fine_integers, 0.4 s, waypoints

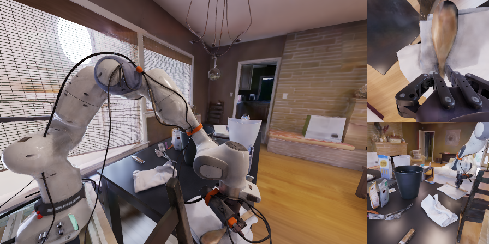R 424 -448 34, 0 0 -100, 29 96 0, 22. Camera 25 -601 544, 69 69 -23, 71 -71 1
42391,-44804,3370,4608,31065,35,2221

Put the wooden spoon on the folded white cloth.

42391,-44804,3370,4524,31096,-41,4036
